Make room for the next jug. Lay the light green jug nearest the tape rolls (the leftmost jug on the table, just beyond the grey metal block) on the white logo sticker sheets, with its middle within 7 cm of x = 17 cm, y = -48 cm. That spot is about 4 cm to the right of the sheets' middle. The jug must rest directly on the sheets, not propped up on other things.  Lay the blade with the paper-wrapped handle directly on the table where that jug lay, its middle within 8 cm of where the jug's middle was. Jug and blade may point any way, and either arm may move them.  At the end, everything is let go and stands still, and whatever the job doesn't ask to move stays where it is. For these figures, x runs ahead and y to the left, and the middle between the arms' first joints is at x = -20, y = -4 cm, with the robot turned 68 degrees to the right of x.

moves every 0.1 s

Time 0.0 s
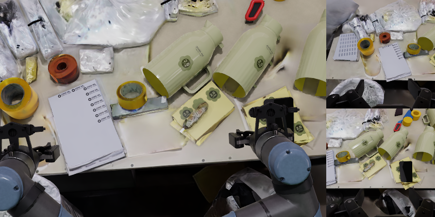C571 R557799342497588548600500507088 L416794331492587549599504510087

R498509509501492497495
R496519518502485494495
R492534533503472490487
R490545544505463486487
R488554553505455484481
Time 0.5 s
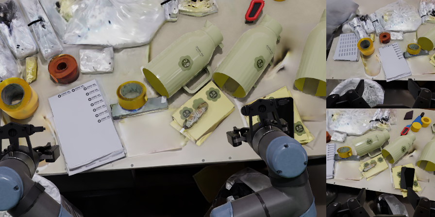C571 R556804347494587549597494522082 L416794331492587549599504510087

R487560558506451482483
R487563560506449481480
R487564561507448481482
R486565562507447481480
R486565562507447481483
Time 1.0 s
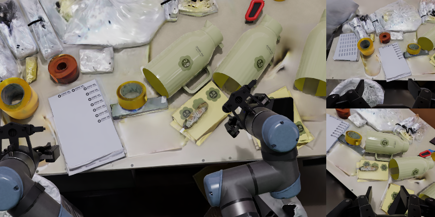C571 R551824367484586548566473570058 L416794331492587549599504510087

R486566562507446481480
R486566561507446481483
R486565560507446481480
R486563558507447481483
R486562554507448481481
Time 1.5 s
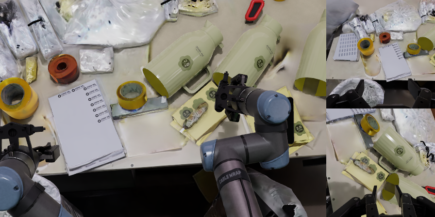C571 R547842383476587543519460590039 L416794331492587549599504510087

R486561550507449481484
R485561546506456484490
R485562543505464487493
R483564538504470489500
R482565535504473491500
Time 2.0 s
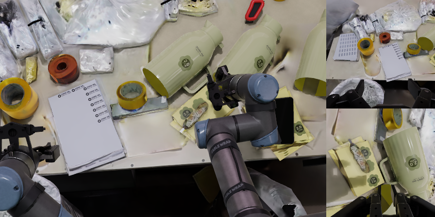C571 R541862399472589536467456584023 L416794331492587549599504510087

R480567531503475491500
R479568528503475491500
R481563524503477492500
R482557521503479492500
R487541515502485495500
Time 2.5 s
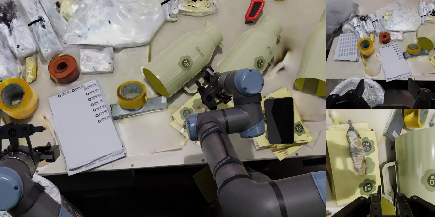C571 R536881406471590532444457571023 L416794331492587549599504510087

R491527510502490496500
R495515506501495498500
R498507504
R499503503
R499501502
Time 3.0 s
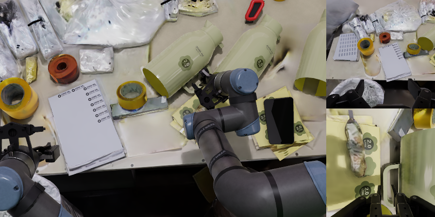C571 R534886408471591531439458567023 L416794331492587549599504510087

hold
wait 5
R499504500
R497507501
R496511501
R495513501
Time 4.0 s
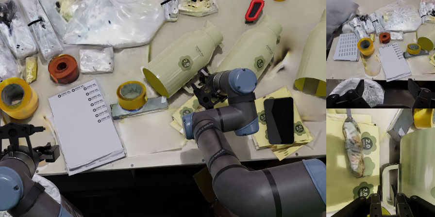C571 R533888409471591531439458567023 L416794331492587549599504510087

R495512501
R495513501
R496513502
R496514503
R496514503
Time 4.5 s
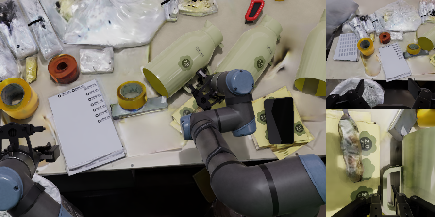C571 R532891409471591531439458567023 L416794331492587549599504510087

R496514504
R495514505
R496512504
R496511504
R497510504
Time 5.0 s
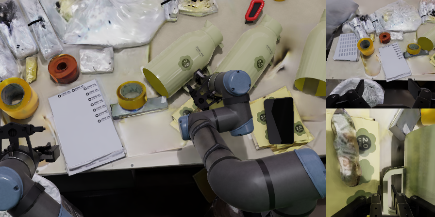C571 R530895411472591531439458567023 L416794331492587549599504510087

R496508505
R495505506
R494506506
R494508506
R496508505500499500477
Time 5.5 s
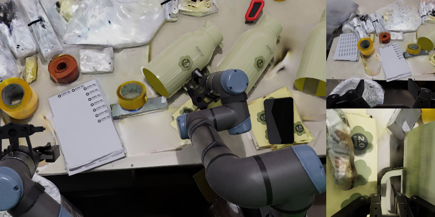C571 R529897412472591531439458567023 L416794331492587549599504510087

R497507503500499500477
R498504502500499500477
R499502501
R499501500500500500488
R500501499500500500488
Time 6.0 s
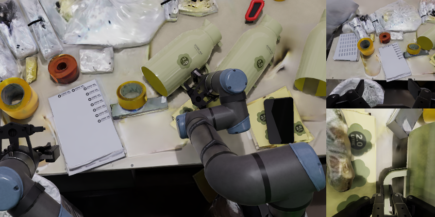C571 R528898413471591531438458566012 L416794331492587549599504510087

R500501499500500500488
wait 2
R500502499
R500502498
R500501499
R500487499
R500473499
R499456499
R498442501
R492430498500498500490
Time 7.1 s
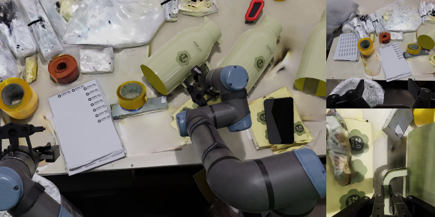C571 R528891413471591531438458566012 L416794331492587549599504510087

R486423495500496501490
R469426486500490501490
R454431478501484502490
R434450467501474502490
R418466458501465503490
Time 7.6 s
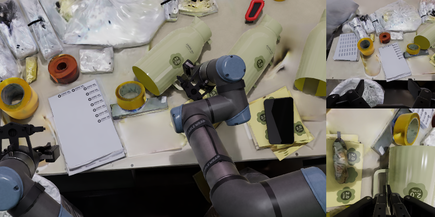C571 R518871408467590527431457558003 L416794331492587549599504510087

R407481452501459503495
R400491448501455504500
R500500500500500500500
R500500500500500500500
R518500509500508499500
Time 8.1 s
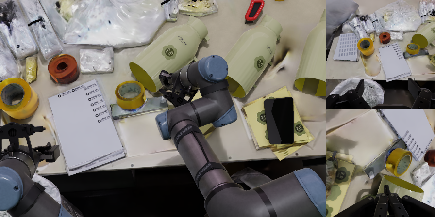C571 R502868400460590518420456540000 L416794331492587549599504510087

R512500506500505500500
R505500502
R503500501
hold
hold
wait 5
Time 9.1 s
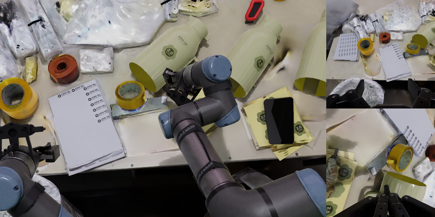C571 R504868401460590519421456542000 L416794331492587549599504510087

R512502507498505498528
R524503514496509496528
R543506526492516493528
R558508536490522491528
R563514540488525490517
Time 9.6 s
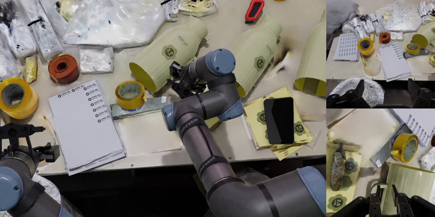C571 R511869405465592519423461551026 L416794331492587549599504510087

R564520542488526490500
R547529534491520492500
R529536526494513495500
R515530517497507497500
R506522510498503498500
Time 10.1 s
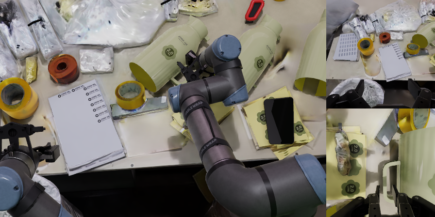C571 R525877415477596516433473569028 L416794331492587549599504510087

R502512506
R501506504
R500502502
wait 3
R495510503501500500500
R490521504501499501500
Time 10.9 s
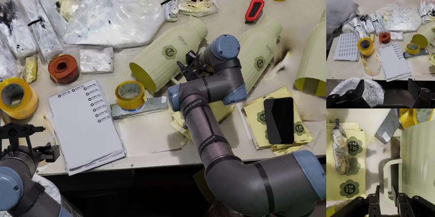C571 R525881417478596515434474570028 L416794331492587549599504510087

R488529506
R487535505
R489533505
R491529504
R493523503
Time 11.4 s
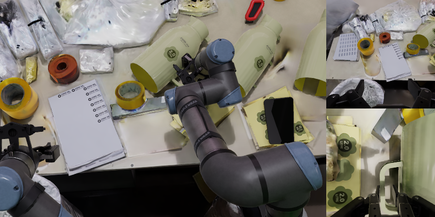C571 R523889418477596516433473569028 L416794331492587549599504510087

R495519502
R496513502501500500472
R497509501501500500472
R498506501500500500472
R499504500
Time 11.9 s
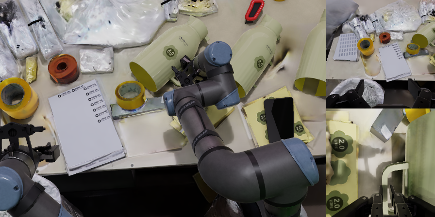C571 R521894419477596516433472569014 L416794331492587549599504510087

R499502500500500500483
R499501500500500500488
R499501500500500500488
R499500500500500500488
R499486500
R500472500
R499455500
R498441501
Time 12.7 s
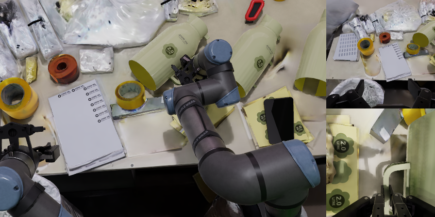C571 R521889419477596516433473569012 L416794331492587549599504510087

R494429498501498500490
R489422494501496501490
R477420486501492501490
R465421479502489502490
R445438466503478504490
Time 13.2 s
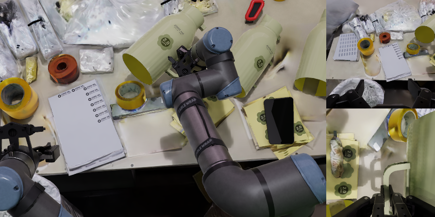C571 R518870417476596515431472567012 L416794331492587549599504510087

R429455456504469506490
R415473447504461508490
R407487440504456509490
R403494437505454509490
R401498435505453510490
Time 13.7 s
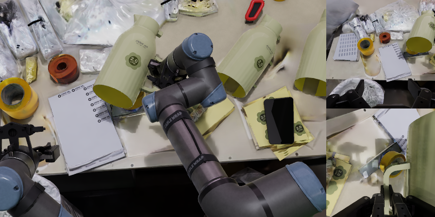C571 R492860401464593506413464533012 L416794331492587549599504510087

R400499435505453510490
R399500435505453510490
R404506438505453510490
R410512441505453509490
R428527452504464507490
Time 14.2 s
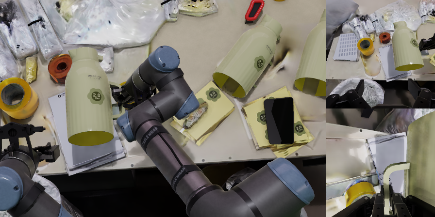C571 R463862382456589491412455487012 L416794331492587549599504510087

R445540463503475505490
R464552476502485503490
R479560486501492502490
R489564492500496501490
R495566496
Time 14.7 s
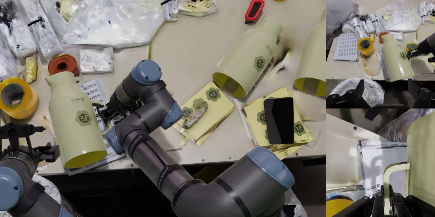C571 R452877374455588485417452472012 L416794331492587549599504510087

R497558498
R499549498
R499539499
R499531499
R499521499
